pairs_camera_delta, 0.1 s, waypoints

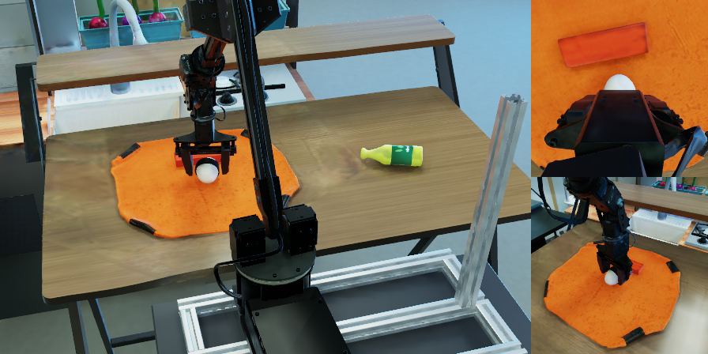R -97 -18 1115, 1 81 58, 100 -3 2, 51. Camera 661, 0 -82 -58

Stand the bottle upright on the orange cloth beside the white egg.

position x=+4 y=-19 z=-13 rotation rx=+0.1 ry=-0.2 rz=-0.4 grip=+1
